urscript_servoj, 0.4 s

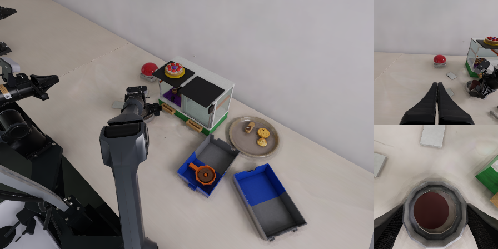R joints 41 140 -103 -1 27 1, 386 133 19, 35 40 -85, 75 -66 0, 88. L joints -5 7 -8 13 23 -14, 180 313 242, 97 4 -23, 4 -100 -1, 0. Camera 44 -403 698, 48 40 -78, 65 -76 0
servoj([0.7079, 2.4410, -1.7958, -0.0096, 0.4680, 0.0108]) # right
rq_move(30) # right
servoj([-0.0789, 0.1158, -0.1453, 0.2292, 0.3937, -0.2406]) # left
rq_move(255) # left

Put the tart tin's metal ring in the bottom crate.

servoj([0.7083, 2.3535, -1.8429, -0.0081, 0.6051, 0.0092]) # right
rq_move(41) # right
